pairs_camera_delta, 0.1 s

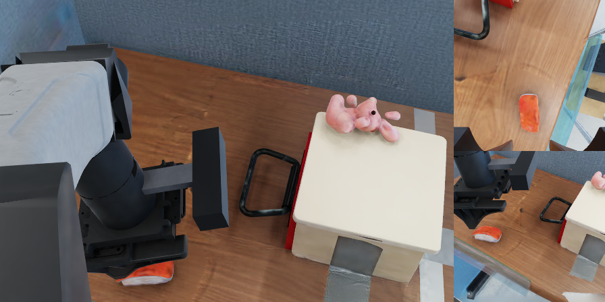R -116 107 601, 23 58 78, 4 80 -60, 46. Camera 610, 0 -59 -81

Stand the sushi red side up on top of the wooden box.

position x=+1 y=+1 z=+1 rotation rx=-0.1 ry=-0.2 rz=-0.1 grip=-1
